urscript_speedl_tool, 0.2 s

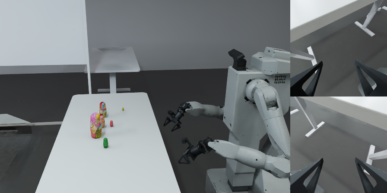R 181 988 2004, -64 63 -43, -60 -6 80, 89. L 230 972 1537, -69 66 28, 44 8 89, 89. Base. Camera 911, 0 34 94, 100 0 0

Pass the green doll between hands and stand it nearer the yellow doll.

speedl(in_tool([0.073, -0.041, -0.011, 0.11, 0.02, -0.02]), a=5) # right
rq_move(2) # right
speedl(in_tool([0.161, -0.015, -0.095, -0.07, 0.13, 0.10]), a=5) # left
rq_move(3) # left
set_base([0.000, 0.000, 0.00])
